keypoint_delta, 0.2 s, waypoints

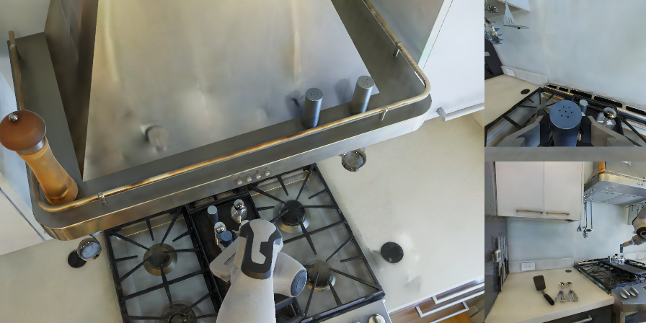R -50 1298 556, -62 49 61, 70 1 71, 31. Camera 1566, -1 85 53, 100 1 0

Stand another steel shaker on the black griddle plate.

R497557511510502510505501501
